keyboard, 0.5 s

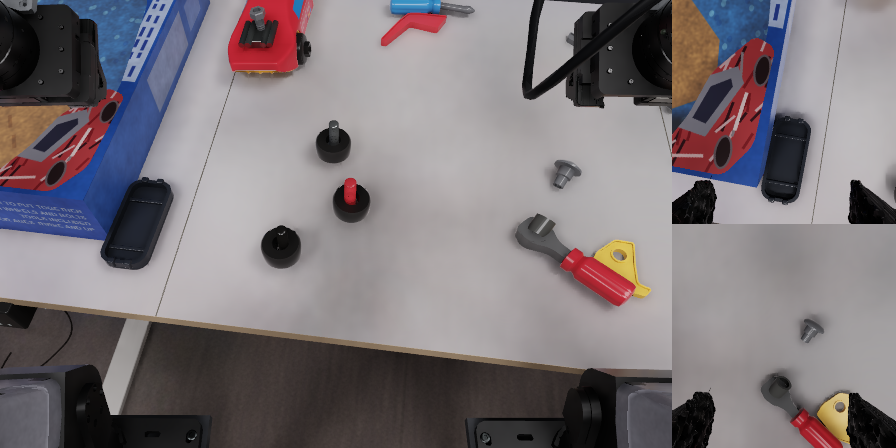R 235 334 350, 2 86 51, 100 0 -4, 66. L -243 336 354, -2 86 50, 100 1 3, 65. Camera 555, -1 85 53, 100 1 0

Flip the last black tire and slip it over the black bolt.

esc
